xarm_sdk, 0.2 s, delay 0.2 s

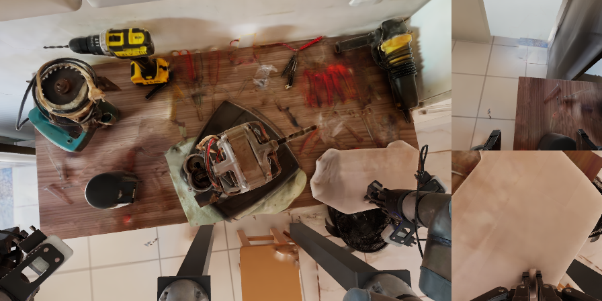R 306 -264 48, 1 -2 -100, -79 -61 0, 9. L 240 530 311, 5 42 -90, 98 14 12, 87. Camera 389 170 745, 10 -1 -99, -3 -100 0
right.set_servo_cartesian([305.9, -263.5, 48.2, 179.8, -1.6, -52.1])
right.set_gripper_position(89)
left.set_servo_cartesian([239.9, 529.9, 310.9, 172.5, -24.2, 101.1])
left.set_gripper_position(844)

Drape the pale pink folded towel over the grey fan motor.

right.set_servo_cartesian([307.4, -261.6, 84.2, 184.5, -17.2, -52.0])
right.set_gripper_position(0)
left.set_servo_cartesian([239.9, 529.8, 310.9, 172.5, -24.2, 101.1])
left.set_gripper_position(849)
